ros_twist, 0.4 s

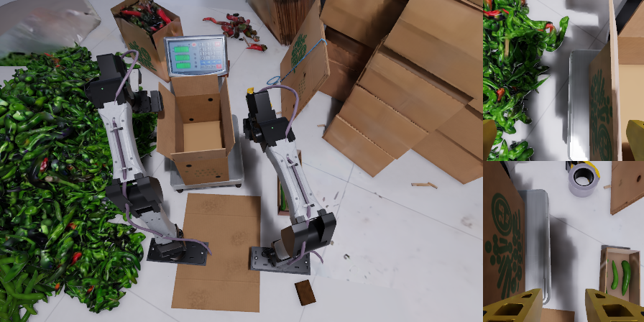R 369 -63 378, 61 8 -79, 14 -99 1, 29. L 397 319 412, 54 10 -84, 21 -98 2, 94. Camera -116 -36 1073, 46 2 -89, 8 -100 2

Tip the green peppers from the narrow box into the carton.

right_twist: {linear: {x: -0.008, y: -0.061, z: -0.097}, angular: {x: 0.00, y: 0.03, z: -0.06}}
right_gripper: {position: 0.028}
left_twist: {linear: {x: -0.011, y: 0.021, z: 0.020}, angular: {x: -0.03, y: -0.10, z: 0.01}}
left_gripper: {position: 0.094}
